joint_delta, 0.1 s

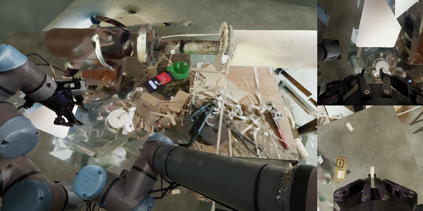R joints 160 -66 108 -132 -90 0, 71 172 22, 0 0 -100, -94 35 0, 12. L joints 60 -122 134 -107 -98 61, 292 340 189, 0 -17 -98, 100 -2 0, 51. Camera 56 -22 759, 47 12 -87, 12 -99 -7

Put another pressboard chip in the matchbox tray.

R468465513491498479499 L500500500500500500499
